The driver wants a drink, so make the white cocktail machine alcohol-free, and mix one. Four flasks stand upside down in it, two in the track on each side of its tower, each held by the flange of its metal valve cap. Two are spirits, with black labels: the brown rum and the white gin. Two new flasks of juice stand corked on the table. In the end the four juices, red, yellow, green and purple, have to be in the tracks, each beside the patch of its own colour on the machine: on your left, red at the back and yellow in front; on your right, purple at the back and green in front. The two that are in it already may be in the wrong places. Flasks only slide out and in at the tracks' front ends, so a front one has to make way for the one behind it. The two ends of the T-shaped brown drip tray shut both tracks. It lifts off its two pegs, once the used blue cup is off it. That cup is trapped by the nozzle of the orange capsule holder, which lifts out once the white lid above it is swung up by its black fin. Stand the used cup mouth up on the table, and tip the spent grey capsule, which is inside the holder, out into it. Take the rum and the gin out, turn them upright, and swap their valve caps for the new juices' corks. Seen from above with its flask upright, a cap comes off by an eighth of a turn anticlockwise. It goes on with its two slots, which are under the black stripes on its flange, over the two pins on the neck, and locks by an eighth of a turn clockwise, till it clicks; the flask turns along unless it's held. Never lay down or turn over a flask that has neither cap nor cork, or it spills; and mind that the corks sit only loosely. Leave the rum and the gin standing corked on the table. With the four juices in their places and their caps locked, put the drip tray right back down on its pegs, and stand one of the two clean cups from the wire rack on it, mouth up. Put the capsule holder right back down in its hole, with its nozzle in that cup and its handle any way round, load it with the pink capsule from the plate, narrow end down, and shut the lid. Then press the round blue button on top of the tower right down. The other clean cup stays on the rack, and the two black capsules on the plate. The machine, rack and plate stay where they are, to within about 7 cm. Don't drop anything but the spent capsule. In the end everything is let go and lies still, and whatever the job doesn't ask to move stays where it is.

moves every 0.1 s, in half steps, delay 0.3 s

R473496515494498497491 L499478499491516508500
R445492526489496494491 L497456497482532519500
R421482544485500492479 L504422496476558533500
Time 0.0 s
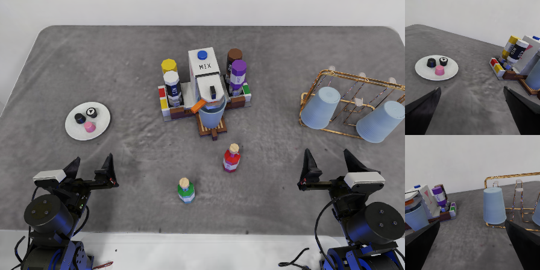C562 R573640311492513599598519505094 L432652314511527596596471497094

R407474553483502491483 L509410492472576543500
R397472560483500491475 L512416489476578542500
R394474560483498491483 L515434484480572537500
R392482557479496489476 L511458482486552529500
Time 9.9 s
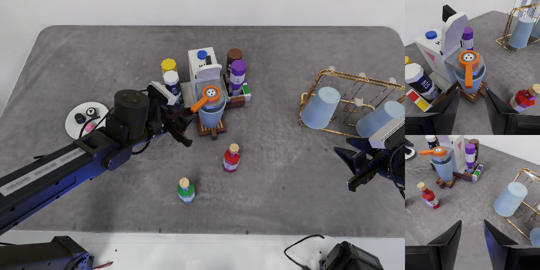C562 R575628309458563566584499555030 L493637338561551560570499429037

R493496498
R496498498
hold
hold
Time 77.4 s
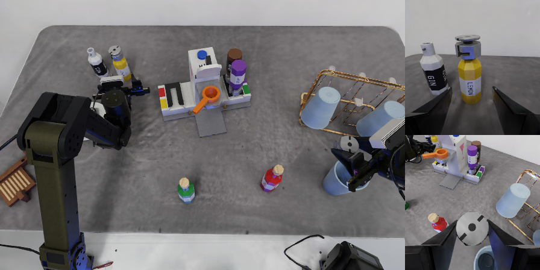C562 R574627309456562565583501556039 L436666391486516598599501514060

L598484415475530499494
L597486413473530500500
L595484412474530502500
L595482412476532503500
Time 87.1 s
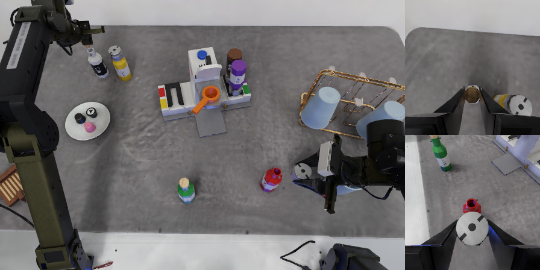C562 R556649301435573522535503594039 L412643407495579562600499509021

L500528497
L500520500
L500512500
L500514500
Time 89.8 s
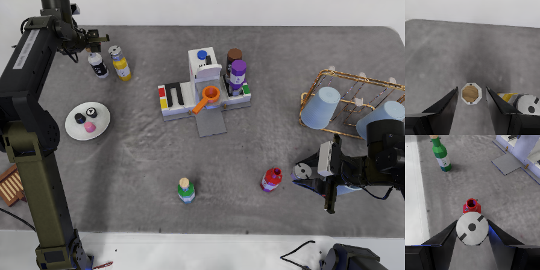C562 R556649301435573522535503594039 L412651407495580560600499508042

L502450476
L519448458499512501500
L532462446499522501500
L561486422497540500500
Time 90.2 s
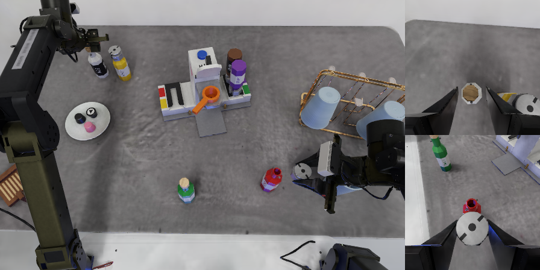C562 R556649301435573522535503594039 L412649406495580560600499508042

L587492408499556501500
L605486408503562500506
L611482411504560499506
L615480415504554499505
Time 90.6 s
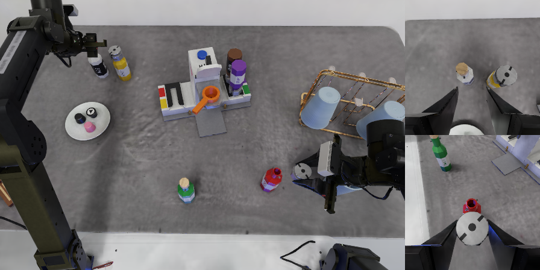C562 R556649301435573522535503594039 L419643393504581558600500493042

L618478418504552499500
L620476421504550499500
L620478421503546497500
L623480421504544496500
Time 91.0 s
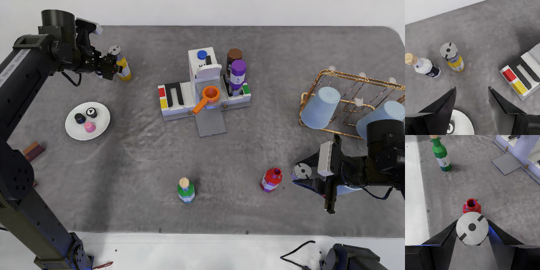C562 R556649301435573522535503594039 L440640376525580554591499459048

L625482423504544496500
L624482428505542493506
L624484428506542492506
L624488428507542490505
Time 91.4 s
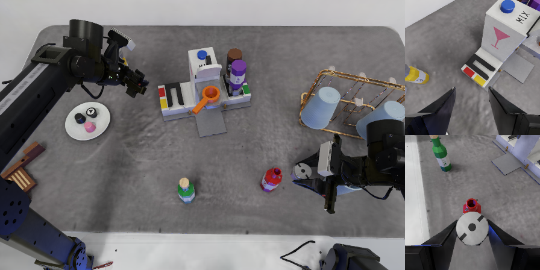C562 R556649301435573522535503594039 L463637361541578546575500434049

L626490427508544488500
L624498425506546486500
L622504425508546485500
L617518424506548483500
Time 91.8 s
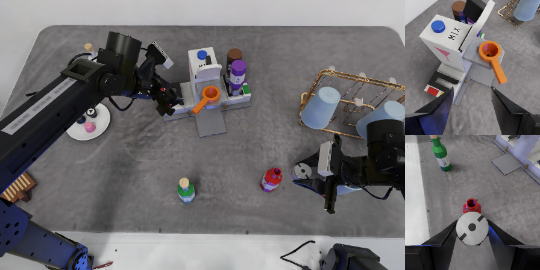C562 R556649301435573522535503594039 L487635348556575536554500416056

L616530422505550482500
L608546419504554477500
L601556417504556475500
L587570417502556473500
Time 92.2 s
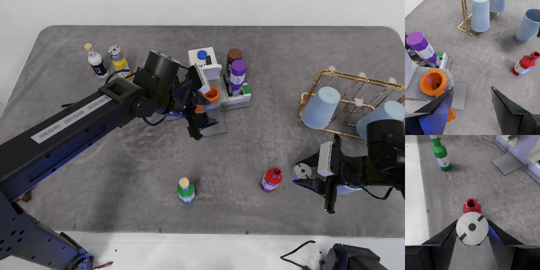C562 R556649301435573522535503594039 L510638334571568520527500404056

L578576417501558472500
L562574426500552473500
L548568434498546474500
L533548450498534480500
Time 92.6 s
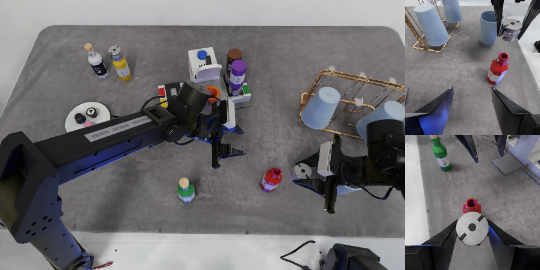C562 R556649301435573522535503594039 L526649320581558497498498400056

L521532461498524486500
L512512478499514490500
L505502487499508496500
L500498492
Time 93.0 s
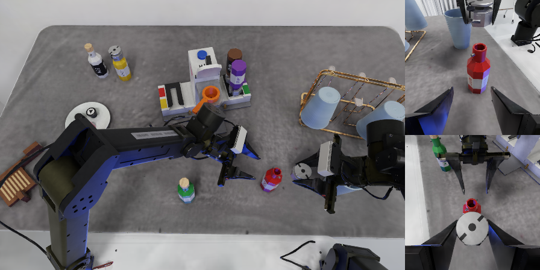C562 R556649301435573522535503594039 L536664308584546472469499405056

L499498493
L497500491
L497500491
L499500493
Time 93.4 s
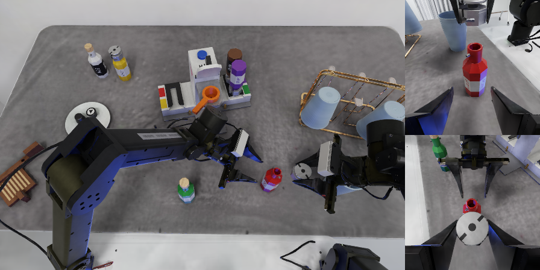C562 R556649301435573522535503594039 L537665307584544469466500406056

L499500496
hold
hold
hold
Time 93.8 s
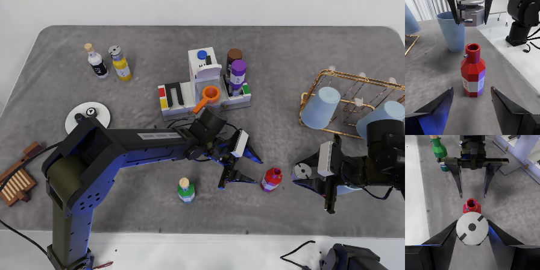C562 R556649301435573522535503594039 L537665306584543468465500406056

hold
L517508492
L533518486
L542522486
L543518493501496499500
L538514497
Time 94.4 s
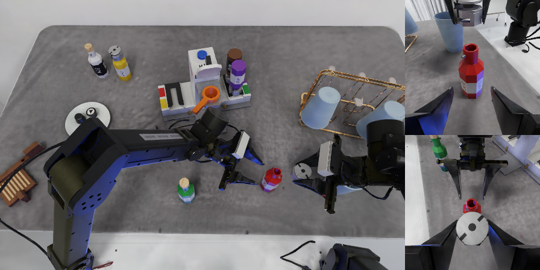C562 R556649301435573522535503594039 L539666304584543466463499407056

L534512498
L520506504
L508502506
L504500507503496500460
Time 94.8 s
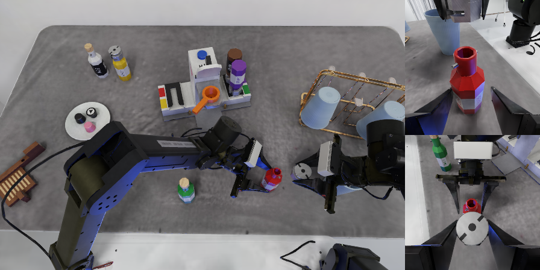C562 R556649301435573522535503594039 L546670301584543466462500407056

L503502509503496500460
L503502506501498501460
L503502506501498501461
L503502506501498501461
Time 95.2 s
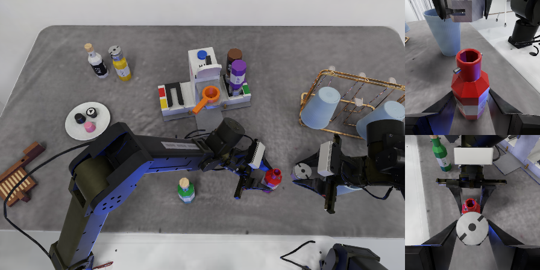C562 R556649301435573522535503594039 L548670301584543467463500407041

L501502504501498501461
hold
hold
hold
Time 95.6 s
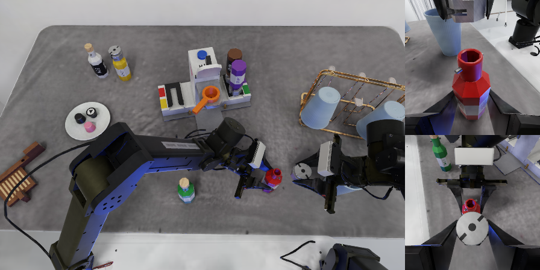C562 R556649301435573522535503594039 L548670301584543467463500407040

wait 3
R484502506500502503490
R468506510
R460506515500506503490
R460506518500508503490
R467506517500508503490
R474506516500508503490
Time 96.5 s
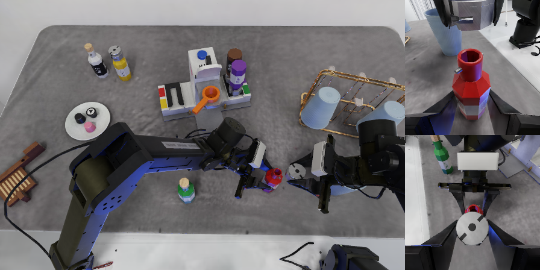C562 R552649301434572521534504594039 L548670301584543467463500407040

R487502512501506501490
R498500510
R501500507
R501502504
